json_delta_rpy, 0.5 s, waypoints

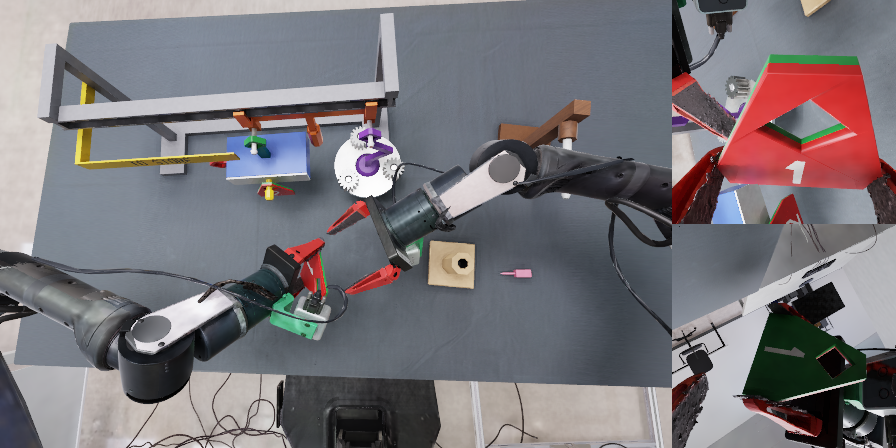R 327 11 263, -45 83 -34, -84 -26 48, 97. L 317 66 238, 39 -53 -75, -71 35 -61, 72. Camera 304 -8 717, 15 7 -99, -2 -100 -7

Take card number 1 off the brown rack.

{"right": {"position": {"x": 0.2, "y": -0.3, "z": 0.0}, "grip": 1.00}, "left": {"position": {"x": 13.6, "y": 57.4, "z": -55.3}, "rotation": {"roll": 3.8, "pitch": 21.4, "yaw": 26.5}, "grip": 0.56}}
